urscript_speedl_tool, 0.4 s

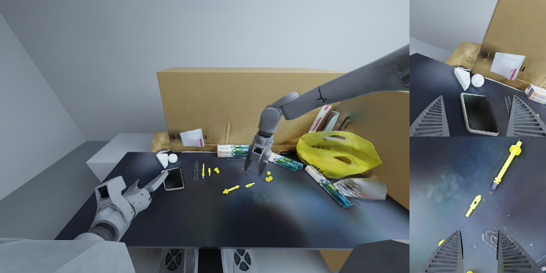R 270 519 441, 0 100 -1, -81 1 58, 65. L -221 426 324, 4 39 92, 93 -34 11, 119. Base. Camera 578, 0 55 83, 100 -1 0

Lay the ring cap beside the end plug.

speedl(in_tool([-0.075, -0.153, 0.002, 0.00, 0.01, 1.04]), a=5) # right
rq_move(115) # right
speedl(in_tool([0.000, 0.000, 0.000, 0.00, 0.00, 0.00]), a=5) # left
rq_move(2) # left
set_base([0.000, 0.000, 0.000])
